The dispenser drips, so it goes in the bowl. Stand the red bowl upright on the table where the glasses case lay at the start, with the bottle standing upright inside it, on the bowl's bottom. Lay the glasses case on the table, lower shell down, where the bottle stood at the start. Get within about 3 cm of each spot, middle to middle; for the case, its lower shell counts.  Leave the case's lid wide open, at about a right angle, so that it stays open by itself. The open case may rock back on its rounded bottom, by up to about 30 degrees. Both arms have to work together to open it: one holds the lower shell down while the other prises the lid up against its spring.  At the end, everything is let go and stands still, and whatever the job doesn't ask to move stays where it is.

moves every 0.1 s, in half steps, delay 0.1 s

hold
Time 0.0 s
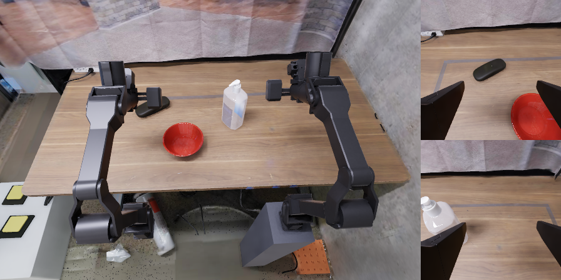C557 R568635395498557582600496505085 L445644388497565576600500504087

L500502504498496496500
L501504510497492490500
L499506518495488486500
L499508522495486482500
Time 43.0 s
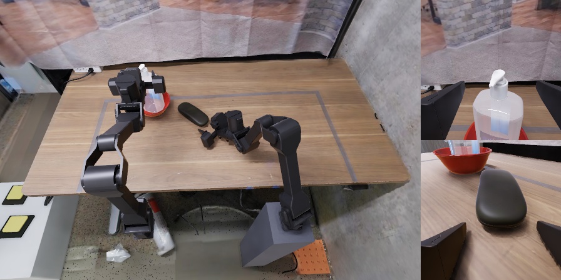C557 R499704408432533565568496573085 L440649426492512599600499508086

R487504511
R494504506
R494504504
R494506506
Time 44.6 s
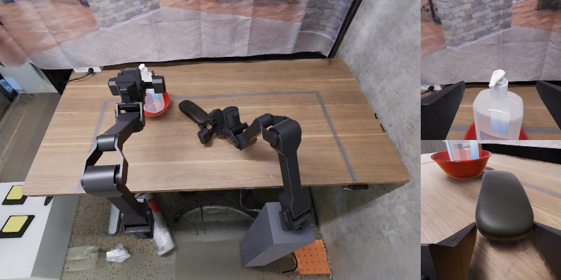C557 R496701410433534566569496572059 L440649426492512599600499508086

R498494500
R498494500
R498492502
R498492500
R498496500
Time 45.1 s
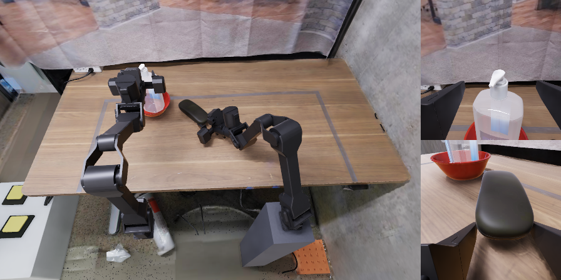C557 R496701410434534566570496572059 L440649426492512599600499508086

hold
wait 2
R518498499500504502490
R568502494498510500490
R625502483498518500490
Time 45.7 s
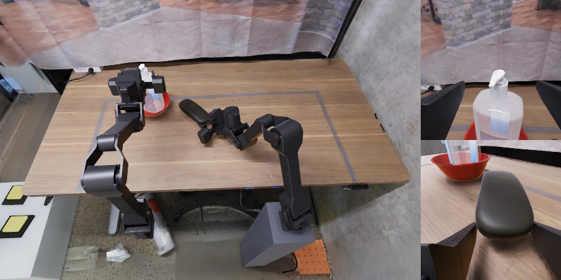C557 R499700410434534568571496571059 L440649426492512599600499508086

R658504467500524500490
R655504449500524500490
R629502445500522498490
R581502459500514498490
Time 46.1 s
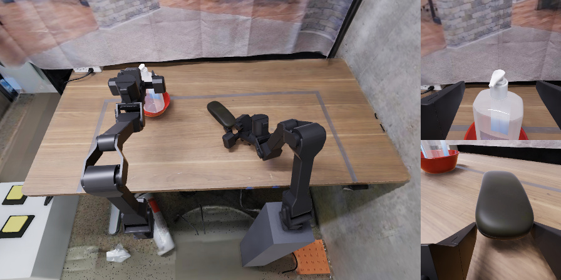C557 R528700403446534577581497558059 L440649426492512599600499508086

R533500482
R506500496
hold
hold
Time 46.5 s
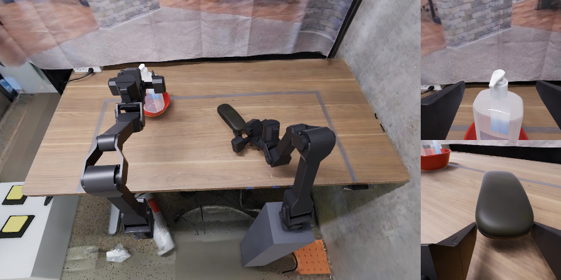C557 R535700399449534579583496555059 L440649426492512599600499508086

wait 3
L517516485498504500500
L545554453490516503500
L567586424482526505500
L556578431484524505500
L528536466494512502500
